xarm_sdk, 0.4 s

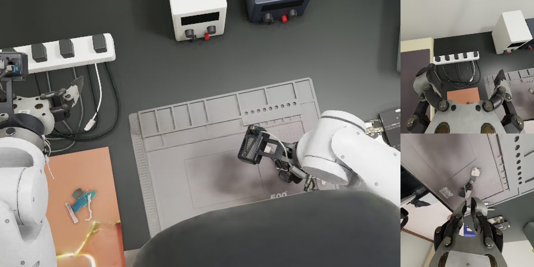R 274 -178 69, 3 9 -100, 87 -49 -2, 9. L 459 250 280, 81 -10 -57, -13 -99 -1, 121. Camera 190 26 1078, 17 -3 -99, -16 -99 0
right.set_servo_cartesian([274.0, -178.1, 68.8, -179.0, -5.3, 60.2])
right.set_gripper_position(66)
left.set_servo_cartesian([458.7, 249.5, 279.6, -178.7, -54.9, -8.5])
left.set_gripper_position(850)

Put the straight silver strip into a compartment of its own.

right.set_servo_cartesian([267.5, -177.9, 54.8, -179.4, -1.9, 63.3])
right.set_gripper_position(69)
